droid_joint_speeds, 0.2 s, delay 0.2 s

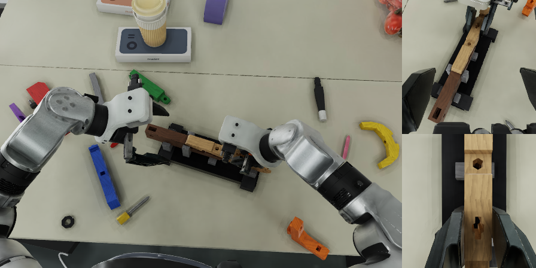R joints -66 -49 60 2 35 48 43, 307 -53 50, 10 50 -86, 98 -18 1, 20. L joints -44 60 -17 -15 -36 44 -63, 285 76 158, 16 -79 -60, -98 -19 -1, 81. Camera 62 -18 683, 41 6 -91, 14 -99 0

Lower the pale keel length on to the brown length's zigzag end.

[0.00, 0.03, 0.00, 0.02, -0.01, 0.02, 0.00, 0.89, 0.00, 0.00, 0.00, 0.00, 0.00, 0.00, 0.00, 0.00]
